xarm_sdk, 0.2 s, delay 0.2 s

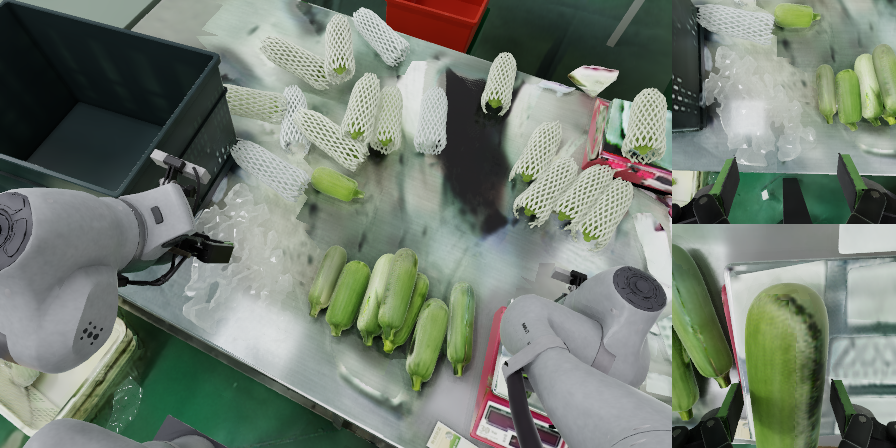R 509 -290 152, 1 -1 -100, 5 -100 1, 80. L 351 319 408, 48 -2 -88, 3 -100 4, 88. Camera 160 -5 1032, 43 20 -88, 42 -91 0
right.set_servo_cartesian([508.5, -290.4, 152.1, 179.4, -0.7, 2.8])
right.set_gripper_position(774)
left.set_servo_cartesian([351.0, 319.2, 407.7, 177.3, -28.4, 3.0])
left.set_gripper_position(850)

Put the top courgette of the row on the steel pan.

right.set_servo_cartesian([514.2, -281.8, 186.3, 179.7, 0.0, 3.1])
right.set_gripper_position(812)
